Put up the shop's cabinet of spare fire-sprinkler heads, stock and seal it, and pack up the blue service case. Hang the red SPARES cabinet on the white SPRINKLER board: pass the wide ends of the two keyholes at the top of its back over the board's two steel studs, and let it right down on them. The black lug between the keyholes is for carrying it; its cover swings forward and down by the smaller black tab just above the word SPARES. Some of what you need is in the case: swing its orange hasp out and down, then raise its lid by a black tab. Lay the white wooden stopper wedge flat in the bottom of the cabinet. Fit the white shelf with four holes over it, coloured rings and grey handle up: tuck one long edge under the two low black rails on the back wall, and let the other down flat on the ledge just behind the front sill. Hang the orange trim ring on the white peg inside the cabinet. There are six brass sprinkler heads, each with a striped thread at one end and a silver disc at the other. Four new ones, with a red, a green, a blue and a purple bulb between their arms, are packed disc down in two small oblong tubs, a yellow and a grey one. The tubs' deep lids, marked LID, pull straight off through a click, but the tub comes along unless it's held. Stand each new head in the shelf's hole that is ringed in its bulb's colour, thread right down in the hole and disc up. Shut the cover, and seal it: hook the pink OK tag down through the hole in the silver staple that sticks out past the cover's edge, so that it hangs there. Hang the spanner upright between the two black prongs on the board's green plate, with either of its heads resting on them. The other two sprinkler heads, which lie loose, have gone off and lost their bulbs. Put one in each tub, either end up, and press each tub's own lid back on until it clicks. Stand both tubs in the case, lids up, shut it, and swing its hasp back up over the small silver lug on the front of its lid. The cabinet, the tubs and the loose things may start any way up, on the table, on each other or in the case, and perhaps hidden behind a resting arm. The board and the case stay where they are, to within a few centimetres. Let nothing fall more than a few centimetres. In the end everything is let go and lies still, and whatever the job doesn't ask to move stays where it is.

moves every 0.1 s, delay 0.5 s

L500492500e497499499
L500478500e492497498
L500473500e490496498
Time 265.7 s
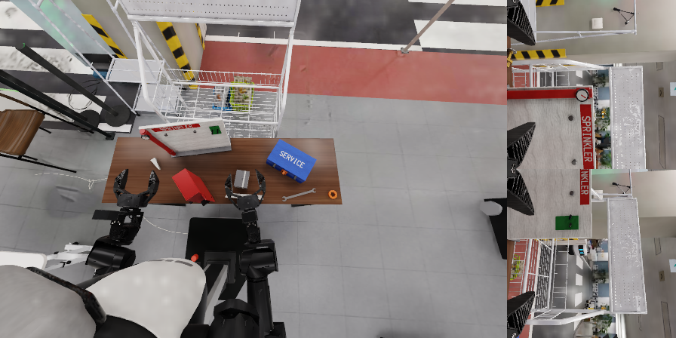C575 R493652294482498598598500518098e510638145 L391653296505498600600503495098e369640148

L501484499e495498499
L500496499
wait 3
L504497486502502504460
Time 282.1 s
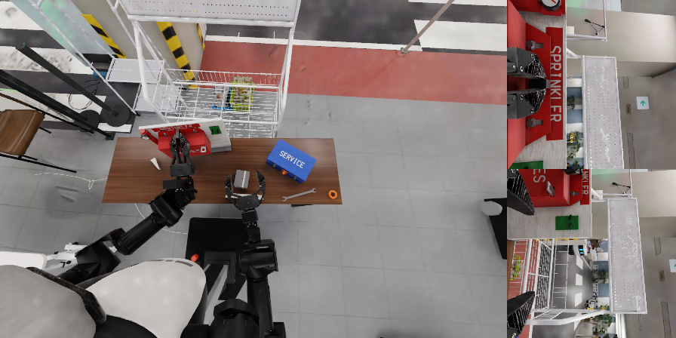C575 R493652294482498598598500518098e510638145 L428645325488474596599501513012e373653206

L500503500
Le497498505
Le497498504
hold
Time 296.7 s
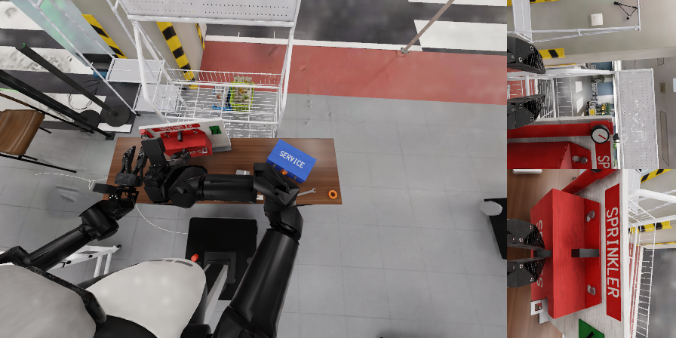C575 R430660311491571570599500513010e521607254 L378662318509497600599506491029e325627195

R503510475507499501500
R503517475506500501500
R504517474513500502500
R503518477506499500500
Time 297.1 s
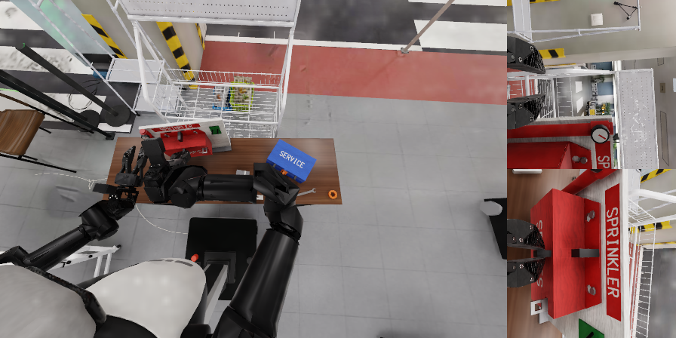C575 R431660310491566575599500512010e521609253 L378662318509497600599506491029e325627195

R503524479505500500500
R503523480513500502500
R503524481507500500500e502530472
R503530485506500500500e500532467
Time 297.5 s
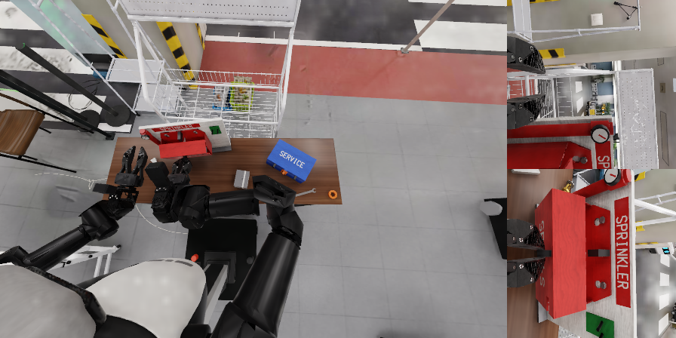C575 R432663301489550586599501512010e523617248 L378662318509497600599506491029e325627195

R502531489512501502500
R503528489506501500500
R502530495506500500500e494523470
R501527500512500502500e489528463
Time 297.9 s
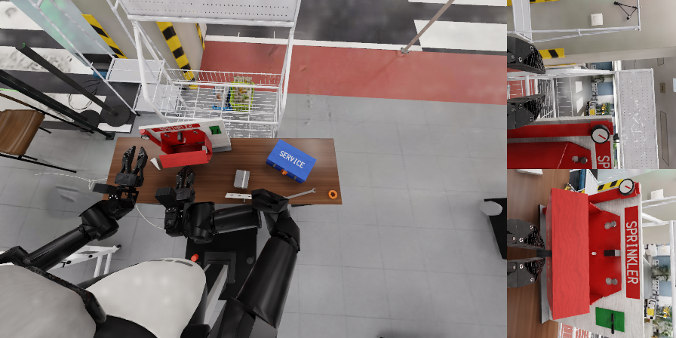C575 R433671294488539591599499513010e523627240 L378662318509497600599506491029e325627195

R503528497507501500500
R503515499
R502504501
R502502501500501500514
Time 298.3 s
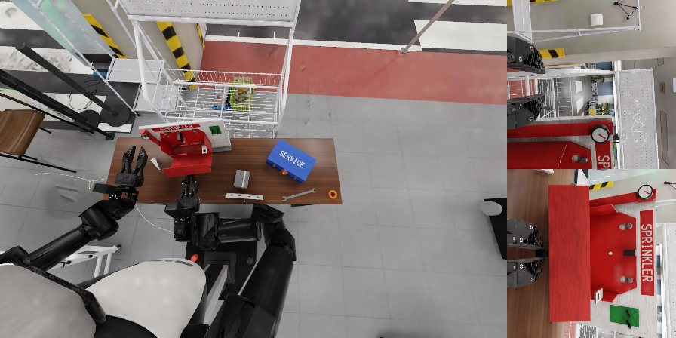C575 R432679291487523596599501513010e521637229 L378662318509497600599506491029e325627195

R502502501500501500514
R501501501500500500511
R500499500500500500505
hold
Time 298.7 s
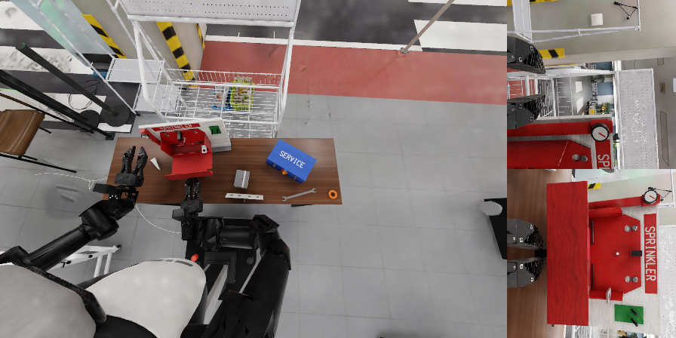C575 R433685290487517598599500513010e518642222 L378662318509497600599506491029e325627195

hold
hold
hold
R502499492
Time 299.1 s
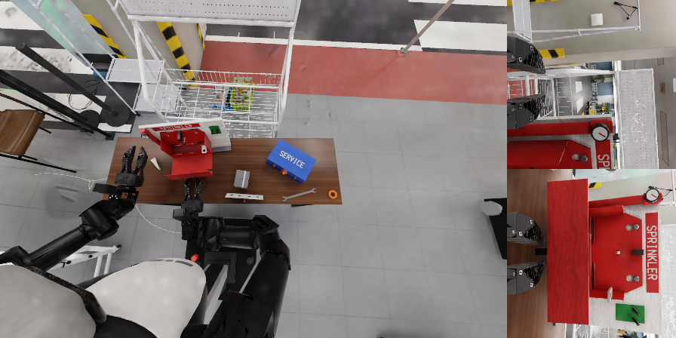C575 R433686290487517598599500513023e518643222 L378662318509497600599506491029e325627195

R503497485
R501499482e508507478
R500500488e506508476
R502502490
R501499491
R501499491e504504484
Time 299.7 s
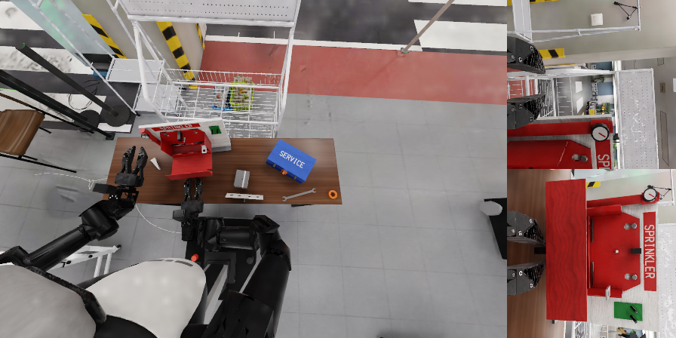C575 R434685288488517598599500512023e519643220 L378662318509497600599506491029e325627195

R500500491e504505481
R501501490
R500499491
R501499493
